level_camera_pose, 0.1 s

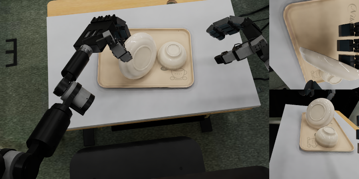R 282 950 500, -78 55 -30, -15 -63 -76, 114, tips -109 -43 144, -160 -172 131, -136 -195 130, -109 -214 122. L -30 1006 524, 48 78 -40, -22 55 80, 63, tips -112 59 136, -122 130 135, -97 148 135, -74 168 128. Camera 1157, 0 93 36, 100 0 0
R571737375422555470485437424114t500500500i500500500m500500500r500500500 L492751381548578460478555580063t500500500i500500500m500500500r500500500

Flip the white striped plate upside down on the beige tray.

L490752380547579461477554581067t500499501i497504500m497504500r497504500
